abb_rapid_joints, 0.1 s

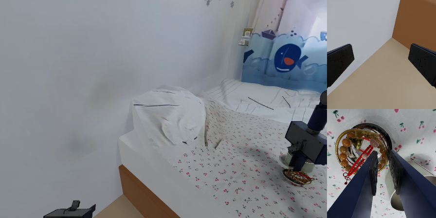R joints -25 50 67 -54 41 114 -98, 581 -542 64, 0 -1 -100, 100 -1 0, 15. L joints -78 -89 104 -102 18 45 -21, 572 388 -200, 73 1 -68, 1 -100 -1, 86. Torso joints 138. Base. Camera 107 -1 561, 90 0 -44, 0 -100 0
T_ROB_R: MoveAbsJ [-24.7,49.6,67.1,-54.3,41.0,113.8,-98.3], vmax, fine, tool0;
T_ROB_R: g_MoveTo 15.5;
T_ROB_L: MoveAbsJ [-77.8,-88.9,104.2,-101.9,17.9,44.6,-21.3], vmax, fine, tool0;
T_ROB_L: g_MoveTo 86.0;
Set_torso [138.1];
Set_base [0.0,0.0,0.0];

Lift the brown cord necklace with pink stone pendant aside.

T_ROB_R: MoveAbsJ [-24.8,49.9,67.1,-53.8,40.8,113.4,-98.8], vmax, fine, tool0;
T_ROB_R: g_MoveTo 14.9;
